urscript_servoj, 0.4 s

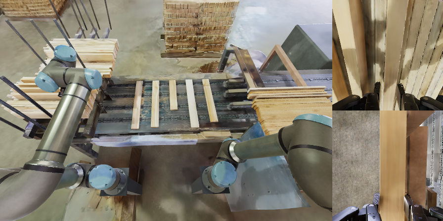R joints -32 -72 99 -27 -33 -270, 127 -785 308, 100 1 0, 0 1 -100, 37. L joints 83 -104 98 -80 -60 -98, 400 531 397, -1 51 -86, -100 0 0, 27. Camera -119 -33 1041, 53 1 -85, -2 -100 -2
servoj([-0.5604, -1.2536, 1.7232, -0.4630, -0.5709, -4.7044]) # right
rq_move(147) # right
servoj([1.4435, -1.8186, 1.7114, -1.3992, -1.0389, -1.7027]) # left
rq_move(177) # left

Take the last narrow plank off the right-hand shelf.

servoj([-0.5652, -1.3096, 1.6317, -0.3267, -0.5756, -4.6997]) # right
rq_move(255) # right
servoj([1.4268, -1.7994, 1.5502, -1.2469, -1.0402, -1.7222]) # left
rq_move(180) # left
